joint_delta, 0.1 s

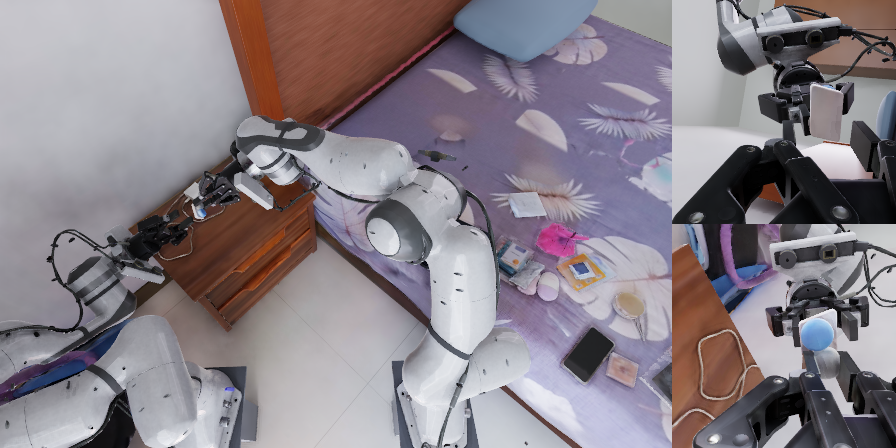R joints 14 36 32 -93 58 128 -14, 458 306 261, -35 82 -45, -3 47 88, 23. L joints -64 -74 116 -137 -36 110 46, 426 358 241, 35 -84 41, 16 -37 -91, 50. Camera -141 -49 1135, 51 -1 -86, -3 -100 -1

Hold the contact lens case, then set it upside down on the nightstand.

R498504507504516502481478 L489491505513502485497501
